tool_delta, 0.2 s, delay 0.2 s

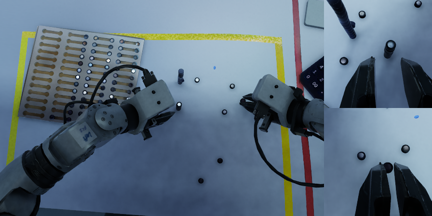R 154 653 137, -64 69 33, 46 1 89, 9. L -6 642 125, 65 70 31, 44 -1 -90, 24. Camera 689, -3 98 19, 100 3 0

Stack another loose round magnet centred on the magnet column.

R519483509499502501491 L498494498499501499501
